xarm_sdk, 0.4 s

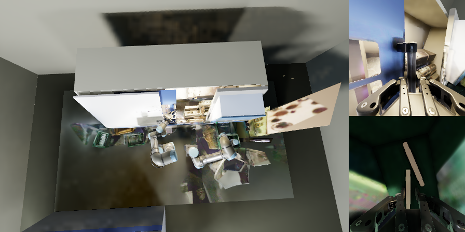R 130 -808 25, 0 0 -100, 99 -12 0, 34. L 487 22 553, 76 -59 -27, -55 -80 22, 28. Camera 162 34 2226, 16 0 -99, 2 -100 0
right.set_servo_cartesian([129.6, -808.3, 25.0, -179.8, -0.2, 83.1])
right.set_gripper_position(326)
left.set_servo_cartesian([487.3, 22.0, 553.0, 140.6, -69.4, 3.2])
left.set_gripper_position(268)

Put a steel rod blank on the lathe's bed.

right.set_servo_cartesian([129.6, -808.3, 21.1, -179.8, -0.2, 82.6])
right.set_gripper_position(0)
left.set_servo_cartesian([487.2, 22.0, 552.9, 140.6, -69.4, 3.3])
left.set_gripper_position(265)
